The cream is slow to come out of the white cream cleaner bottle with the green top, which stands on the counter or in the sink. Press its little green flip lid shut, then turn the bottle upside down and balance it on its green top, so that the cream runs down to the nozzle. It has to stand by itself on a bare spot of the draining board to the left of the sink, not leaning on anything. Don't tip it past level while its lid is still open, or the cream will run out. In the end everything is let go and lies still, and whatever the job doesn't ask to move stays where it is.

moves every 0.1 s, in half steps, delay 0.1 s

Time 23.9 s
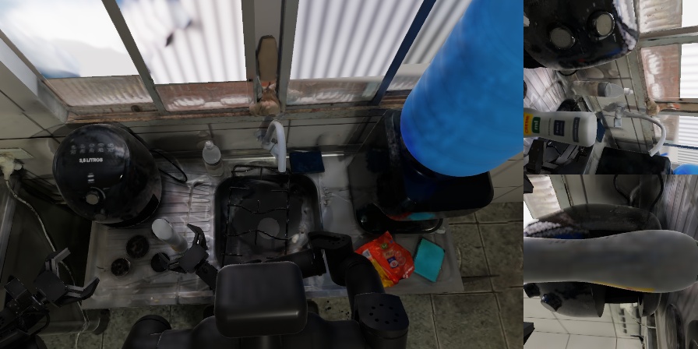C569 R429761305426498567433501426107e554747281 L388736284561526575577500436107e407728175

R511492486498496502500
R511494488
R510496490
R507496488500498500500
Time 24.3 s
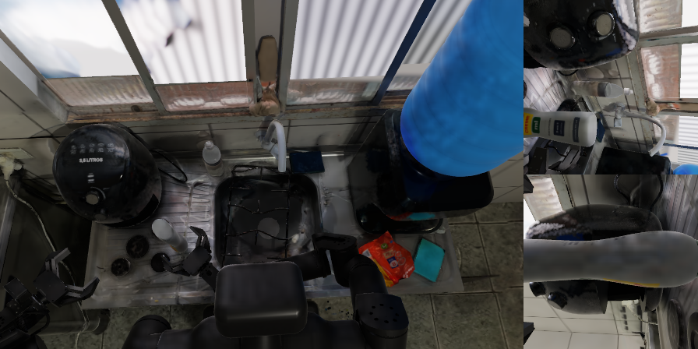C569 R432760303425498566434500425107e556747281 L388736284561526575577500436107e407728175

R507498488e513508489
R506498490e515510487
R506500490498498500500
R504498490
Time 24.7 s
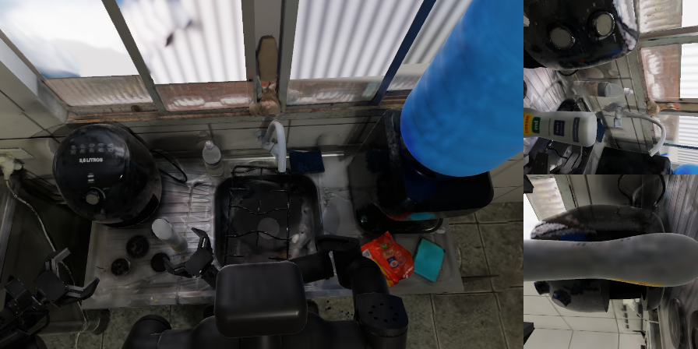C569 R433759301424497565435500424107e559748280 L388736284561526575577500436107e407728175

R506496490
R506496490
R506498490500496500500
R506500490
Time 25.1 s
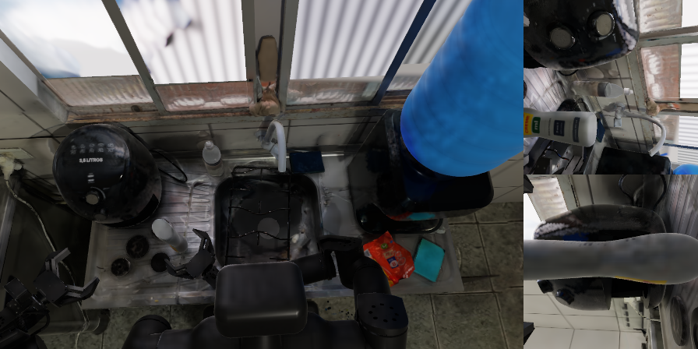C569 R434758300423497564436500423107e560748279 L388736284561526575577500436107e407728175

R506498492e511508488
R504498490e511508486
R506498492
R502498494
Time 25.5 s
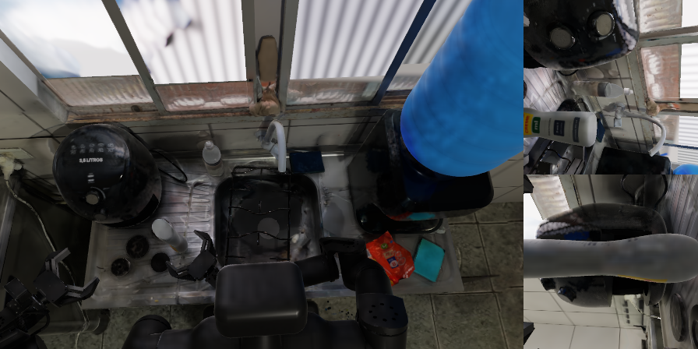C569 R435757299423497564436500423107e562749279 L388736284561526575577500436107e407728175

hold
hold
hold
R498476500e502494508
R498430500e499480524
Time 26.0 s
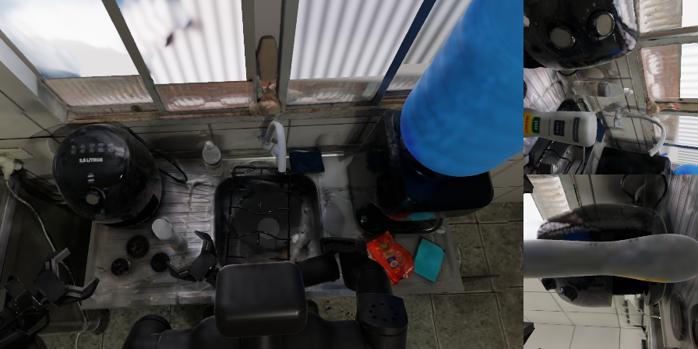C569 R436757299423498564436500423107e562748279 L388736284561526575577500436107e407728175

R500414500e499476530
R500446500e499486518
R498486498
hold
